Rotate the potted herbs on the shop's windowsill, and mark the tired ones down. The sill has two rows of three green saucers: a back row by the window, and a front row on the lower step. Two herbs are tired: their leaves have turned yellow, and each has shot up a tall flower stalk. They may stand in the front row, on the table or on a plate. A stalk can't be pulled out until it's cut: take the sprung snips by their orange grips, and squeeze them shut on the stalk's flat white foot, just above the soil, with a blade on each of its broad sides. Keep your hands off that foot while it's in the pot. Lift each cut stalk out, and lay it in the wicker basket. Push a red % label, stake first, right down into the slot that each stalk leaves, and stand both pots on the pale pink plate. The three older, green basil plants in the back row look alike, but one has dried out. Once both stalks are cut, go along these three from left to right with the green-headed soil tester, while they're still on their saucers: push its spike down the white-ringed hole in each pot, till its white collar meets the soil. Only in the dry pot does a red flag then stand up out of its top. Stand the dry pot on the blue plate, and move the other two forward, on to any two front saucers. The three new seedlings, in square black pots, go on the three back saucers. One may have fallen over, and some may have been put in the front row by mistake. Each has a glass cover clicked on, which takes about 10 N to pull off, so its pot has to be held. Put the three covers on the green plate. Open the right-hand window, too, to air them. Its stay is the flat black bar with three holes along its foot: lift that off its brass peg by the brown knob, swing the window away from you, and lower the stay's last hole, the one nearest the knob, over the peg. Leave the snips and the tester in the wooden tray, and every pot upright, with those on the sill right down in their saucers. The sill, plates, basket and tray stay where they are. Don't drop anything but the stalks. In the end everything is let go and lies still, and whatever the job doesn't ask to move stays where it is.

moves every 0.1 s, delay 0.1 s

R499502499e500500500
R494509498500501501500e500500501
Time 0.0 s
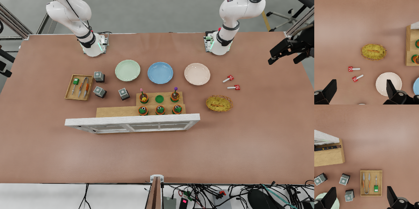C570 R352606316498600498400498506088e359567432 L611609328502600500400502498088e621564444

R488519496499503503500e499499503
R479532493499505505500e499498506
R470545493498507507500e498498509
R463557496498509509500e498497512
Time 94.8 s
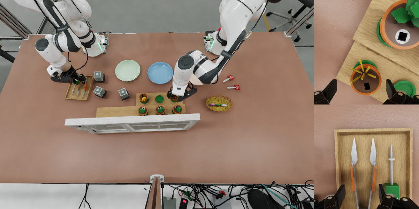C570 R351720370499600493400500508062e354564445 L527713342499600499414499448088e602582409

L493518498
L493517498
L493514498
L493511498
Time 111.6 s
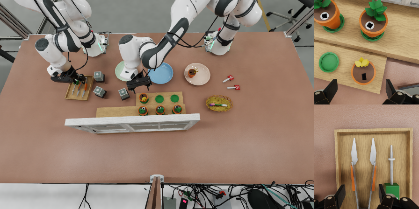C570 R351720370499600493400500508062e354564445 L469703343508595471404500473086e563604420

L501513498
L502522495
L501529493
L499529492
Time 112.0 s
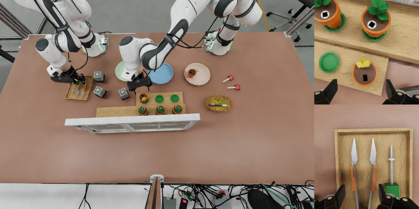C570 R351720370499600493400500508062e354564445 L471706343510595471404501472086e563605419

L496525492
L495518492
L494510494499501503500
L494507494499501503500
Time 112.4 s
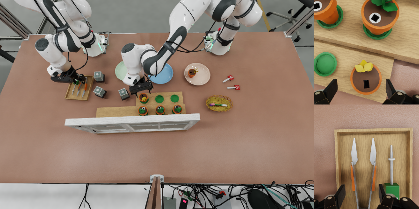C570 R351720370499600493400500508062e354564445 L472713341511595472404502472086e561608417

L495506495
L495507494
L496509494
L495511494
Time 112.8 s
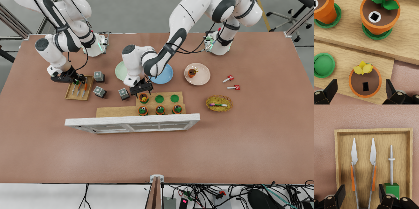C570 R351720370499600493400500508062e354564445 L472715341510595472404502472086e561609417

L495509494
L495506495
L494503495
L494501496
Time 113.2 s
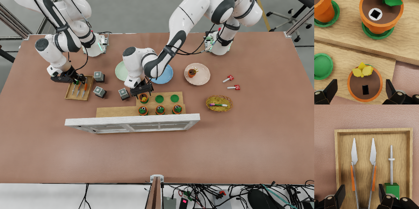C570 R351720370499600493400500508062e354564445 L472718340510595472404502472086e561611416

L495500496
L495500497
L496501497
L498501498
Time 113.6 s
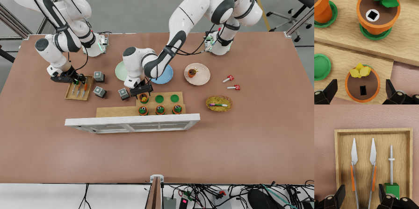C570 R351720370499600493400500508062e354564445 L471717340509595471404500472086e561611416

hold
hold
hold
hold
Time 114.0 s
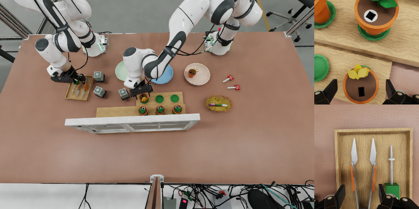C570 R351720370499600493400500508062e354564445 L470718339508595471404499472086e561611416

hold
L501500501500500500460
L501500501500500500460
L501500501500500500460
L501500501500500499475
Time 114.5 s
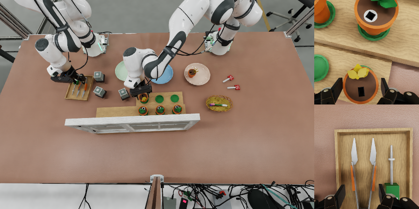C570 R351720370499600493400500508062e354564445 L470718339508595471404499472066e561611416

L501500501500500499485
L501500501500500499485
L501500501500500499485
hold
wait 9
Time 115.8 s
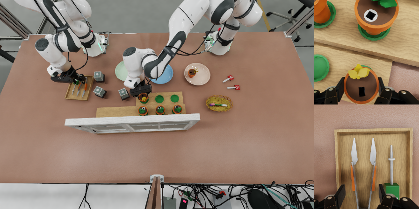C570 R351720370499600493400500508062e354564445 L470718339508595471404500473061e561611416

hold
L500491500
L500481499
L505479495500498501490
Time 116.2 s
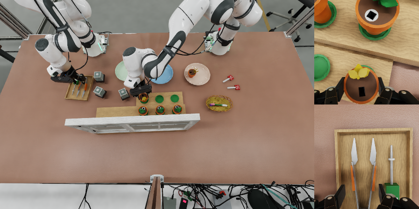C570 R351720370499600493400500508062e354564445 L471718339509595471404501472061e561611416

L510478491500496501490
L524482489500493501490
L535486488500490502490
L545490495501488502490
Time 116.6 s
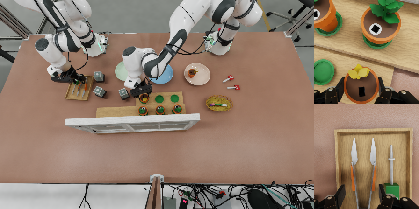C570 R351720370499600493400500508062e354564445 L474714336511595470405501469061e562609416

L552492503502487502490
L554491509502487503490
L543491512502490504490
L542491516501490505490
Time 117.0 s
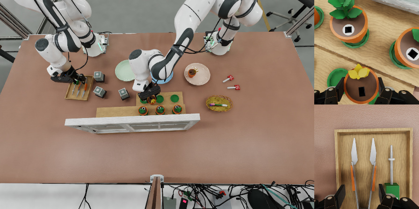C570 R351720370499600493400500508062e354564445 L487714333517594471410503457061e565604416

L543492519501489505490
L548493521501488505490
L541492519501491504490
L541492521501491504490
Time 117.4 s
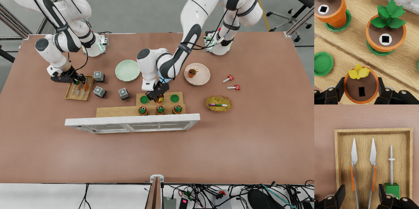C570 R351720370499600493400500508062e354564445 L499714336520594473415503447061e570596418

L542492523501490505490
L546492524500488505490
L539492522500491505490
L540492523500491504490
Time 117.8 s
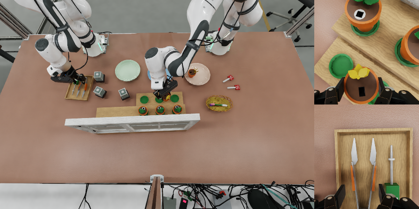C570 R351720370499600493400500508062e354564445 L511714339522594476422503438061e575589421

L541492525500490504490
L544492527500489504490
L536492524499491505490
L537492525499491505490
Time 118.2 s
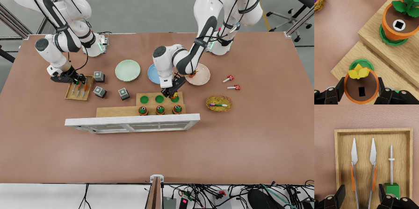C570 R351720370499600493400500508062e354564445 L523714344525594479429503430061e580584423

L539492526499490504490
L543492528499489504490
L536492525498492504490
L536492526498492504490
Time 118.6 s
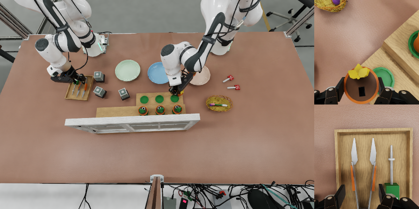C570 R351720370499600493400500508062e354564445 L534714349527594482437503422061e586579426

L537492528498491504490
L540493531499489505490
L533493527499491505490
L534492528498491505490
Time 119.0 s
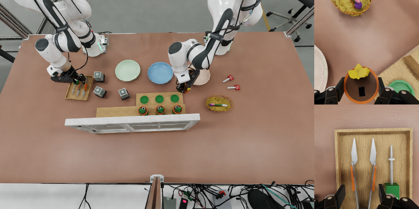C570 R351720370499600493400500508062e354564445 L546714355530594484446503416061e591575429

L536492530498491505490
L539493533498490505490
L532493529499492505490
L532493531499491505490
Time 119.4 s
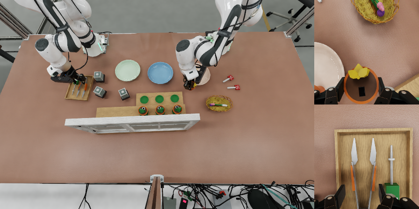C570 R351720370499600493400500508062e354564445 L557714361531594487455503411061e597571432

L532494532498490505490
L535495535498489505490
L529495530498492505490
L529495533498491506490
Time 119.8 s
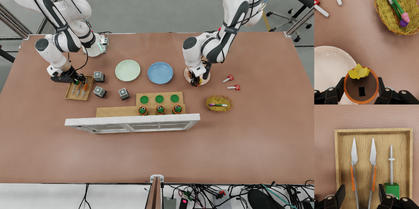C570 R351720370499600493400500508062e354564445 L567715369533594490465503406061e604568436

L529495535498490506490
L532495539498489506490
L526495533498492506490
L523496536498491506490
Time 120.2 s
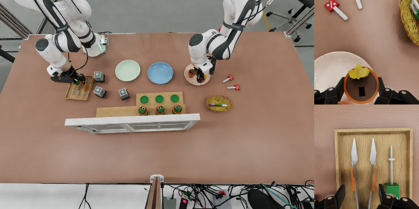C570 R351720370499600493400500508062e354564445 L576715377534594493475502403061e610566439

L519496538498491506490
L514497532498493505490
L508499532498493505490
L503500530498494505490
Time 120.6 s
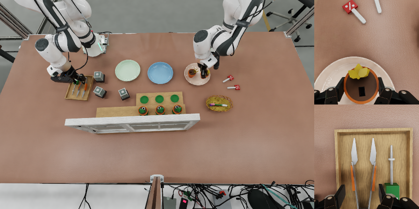C570 R351720370499600493400500508062e354564445 L582716386534594496484502401061e616565443

L500500526498495505490
L497504520498497505490
L495507514498499505490
L495510511498499505490
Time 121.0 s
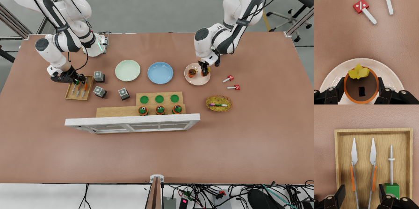C570 R351720370499600493400500508062e354564445 L583717391534594498489501401061e618564445

L495508508498500505490
L496510507499500504490
L496511505499500503490
L497513504499500503490
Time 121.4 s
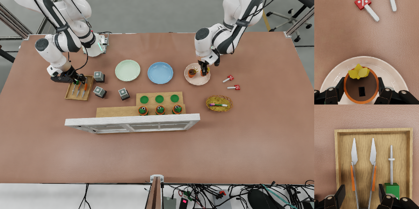C570 R351720370499600493400500508062e354564445 L583719392533594497489501401061e618564444

L497513504
L497512503
L498511503
L497508503
